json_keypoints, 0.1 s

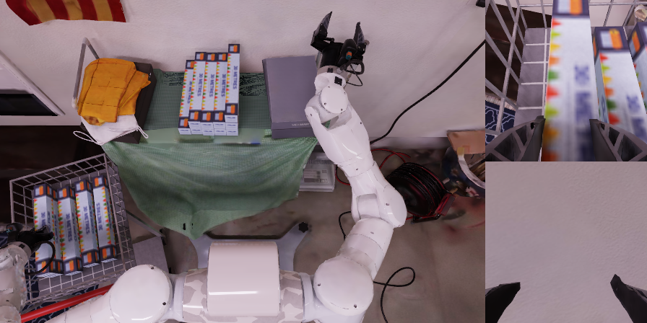R 690 -270 379, 95 -25 16, -20 -94 -29, 88. L 203 701 -57, 59 16 -79, 27 -96 0, 37. Camera 18 1 1024, 38 0 -93, 0 -100 0
{"right": {"points": [575.5, -239.5, 360.1, 700.7, -219.3, 395.1, 679.6, -319.9, 363.5]}, "left": {"points": [131.5, 681.2, 37.8, 210.4, 673.4, -56.6, 195.2, 727.9, -56.9]}}

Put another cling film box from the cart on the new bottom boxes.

{"left": {"points": [129.3, 682.0, 42.1, 203.3, 691.9, -52.4, 197.9, 711.2, -52.5]}}
